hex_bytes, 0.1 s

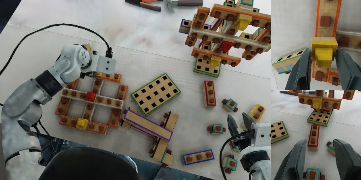R 286 545 142, -7 32 95, 100 1 7, 39. L -139 622 330, 15 96 22, -18 25 -95, 31. Camera 687, 0 92 38, 100 0 0

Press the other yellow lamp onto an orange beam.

80080080080080080086980B7F9806800800800FFF
